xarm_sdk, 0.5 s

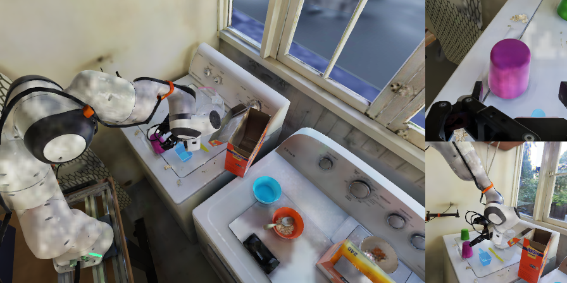R 399 275 100, -49 52 -70, 73 69 0, 88. Camera 350 -367 923, 24 53 -81, 91 -41 0
arm.set_servo_cartesian([398.7, 274.8, 99.6, -179.8, -45.7, 133.3])
arm.set_gripper_position(850)

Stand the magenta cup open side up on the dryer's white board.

arm.set_servo_cartesian([381.2, 290.2, 76.8, -179.6, -45.9, 133.1])
